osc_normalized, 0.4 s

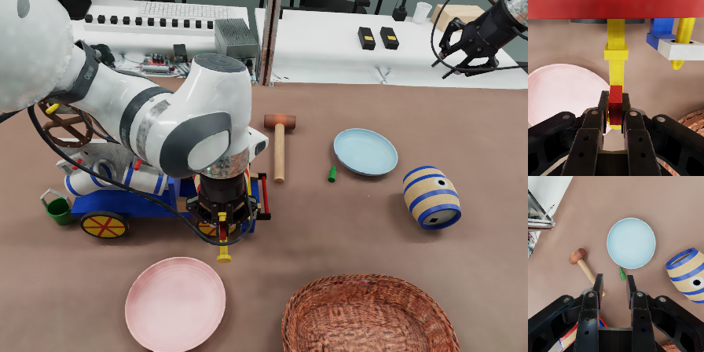R 555 -327 355, 34 23 -91, -62 -68 -40, 29. L 273 168 147, -10 -1 -100, 0 -100 1, 12. Camera -107 182 745, 65 -14 -75, -9 -99 10

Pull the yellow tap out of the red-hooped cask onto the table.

[0.000, 0.000, 0.000, 0.000, 0.000, 0.000, 0.33, 0.006, 0.000, 0.004, 0.000, 0.000, 0.000, 0.99]
